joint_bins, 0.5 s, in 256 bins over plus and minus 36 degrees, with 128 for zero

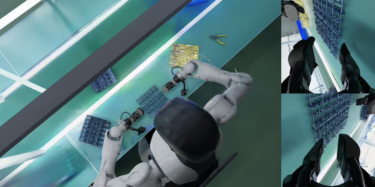R joints -89 -26 67 -100 -158 7 -59, 274 -199 57, 2 83 -56, -1 56 83, 25. L joints 61 -41 -26 -97 155 6 37, 271 35 48, 0 -90 -43, 0 43 -90, 40. Camera 194 101 1394, 13 -11 -99, -66 -75 0

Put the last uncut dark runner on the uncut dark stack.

133 132 119 128 131 130 133 55 128 127 128 129 128 129 128 85
